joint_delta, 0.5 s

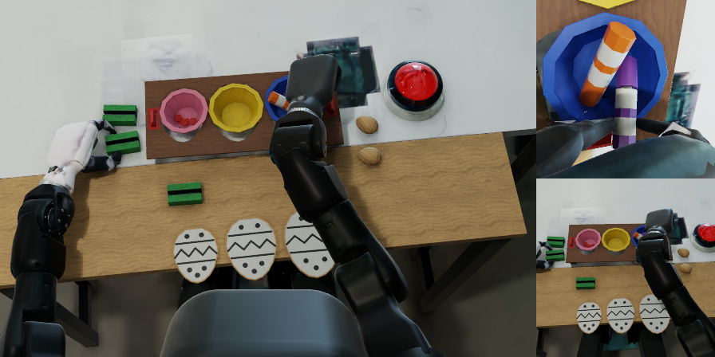R joints -58 4 15 40 -101 24 39, 645 -79 77, 28 -9 -95, 96 11 27, 19, tips -30 105 170, -35 145 182, -33 98 111, -53 109 113, -68 107 107. L joints -34 31 -9 40 37 -13 -3, 562 289 13, 8 -51 -86, 99 -2 11, 34, tips -26 126 119, -20 189 119, -5 129 78, 15 132 75, 29 136 74. Camera 20 3 1215, 37 0 -93, 0 -100 0

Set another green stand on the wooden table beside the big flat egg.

R505508463504481481490481t500500500 L498510477498487506508466i500500500
